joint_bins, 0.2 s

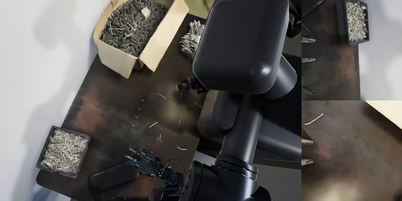R joints 38 -40 48 -129 -75 -30 -62, 129 -136 51, 39 2 -92, -75 -56 -34, 27. L joints 3 74 -81 -124 39 -29 59, 230 239 122, 87 -8 -49, -9 -100 0, 26. Camera 162 197 953, 9 -23 -97, -93 -36 0

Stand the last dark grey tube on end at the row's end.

128 128 119 122 96 127 127 65 128 128 128 128 128 128 128 64
